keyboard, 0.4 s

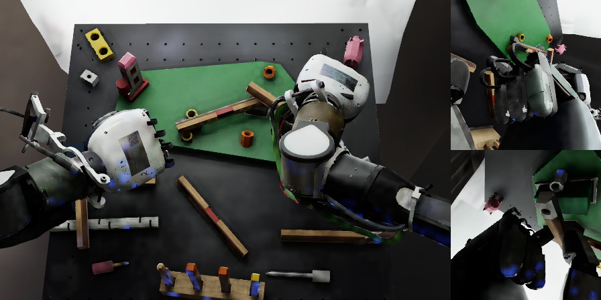R 71 791 380, -63 64 43, -62 -8 -78, 12, tips 41 89 64, 42 52 68, 23 74 2, 36 73 -13, 47 71 -29. L -166 785 307, 1 99 10, 82 -7 57, 22, tips 35 -95 76, 32 -46 78, 25 -73 17, 41 -70 5, 56 -67 -8. Camera 854, -3 93 37, 100 3 0

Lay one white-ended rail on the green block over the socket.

R> x12 L> a34 f8 s21 i9 e12 j7 z6 index 0 1 0
